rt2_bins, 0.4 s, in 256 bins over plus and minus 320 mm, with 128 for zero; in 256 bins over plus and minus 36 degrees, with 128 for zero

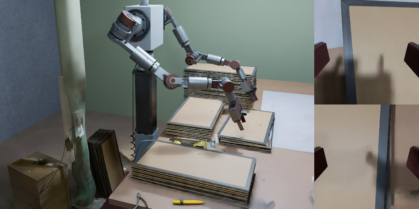R 667 -136 143, 42 13 -90, -7 -98 -18, 83. L 734 382 137, 54 -27 -80, -24 -96 16, 83. Base. Camera 677 -1999 925, -27 90 -34, 96 29 0

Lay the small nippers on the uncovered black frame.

0 111 92 126 152 161 91 1 128 128 128 128 128 128 0 128 128 128
